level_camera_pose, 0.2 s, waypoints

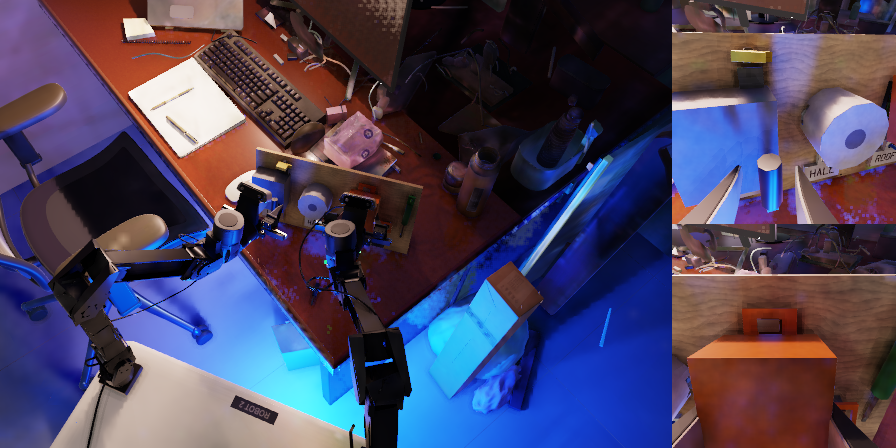R 55 1110 684, 25 37 90, 96 0 -27, 72. L -146 1110 707, 51 31 80, 86 -8 -51, 38. Camera 1244, 0 86 51, 100 0 0
R514778421525537590596500473072 L463778427551531580586492449038

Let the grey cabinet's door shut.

R514778421526536590596500472031
